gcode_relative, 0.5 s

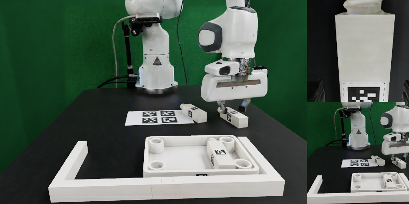R 367 194 40, 0 -1 -100, -18 98 -1, 49. Camera 1021 -97 274, -95 7 -29, 9 100 -2

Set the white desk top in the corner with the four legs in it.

G91 G1 X0.2 Y-0.3 Z-9.0 A0.3 B0.0 C0.4 S19.8
